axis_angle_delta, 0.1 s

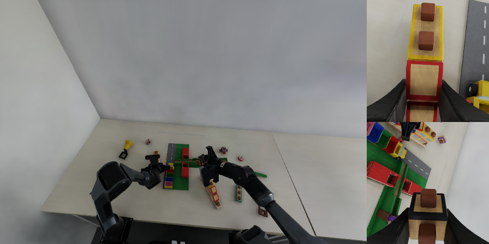R 263 -83 279, 54 56 -63, 58 30 76, 31. L 327 173 57, 68 17 -72, 24 -97 -1, 31. Camera -93 -7 906, 69 4 -72, 10 -99 3

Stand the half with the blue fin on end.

right position: 0.0 0.0 0.0; rotation: 0.84 0.50 -0.18 0.1; gripper: 0.0
left position: 0.2 -0.2 0.3; rotation: -0.44 -0.89 -0.14 0.6; gripper: 0.0
